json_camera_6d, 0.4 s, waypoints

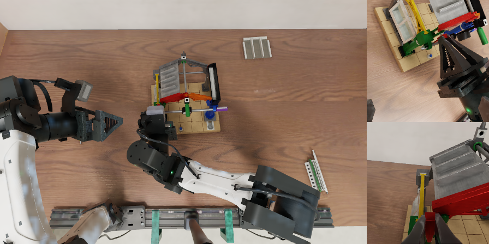R -73 -38 650, -3 -87 49, 100 -7 -5, 8. L -196 -8 557, 62 -13 78, 79 14 -60, 92. Camera 784, 0 -33 -94
{"right": {"position": [-0.073, -0.038, 0.650], "rotation": [-0.073, -0.486, -0.871, 0.997, -0.066, -0.047], "gripper": 0.008}, "left": {"position": [-0.196, -0.008, 0.557], "rotation": [0.032, -0.981, -0.190, 0.786, 0.142, -0.601], "gripper": 0.092}}

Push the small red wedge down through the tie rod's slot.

{"right": {"position": [-0.088, -0.036, 0.643], "rotation": [0.011, -0.469, -0.883, 0.998, -0.054, 0.041], "gripper": 0.000}, "left": {"position": [-0.199, -0.011, 0.551], "rotation": [0.049, -0.976, -0.213, 0.803, 0.166, -0.572], "gripper": 0.092}}
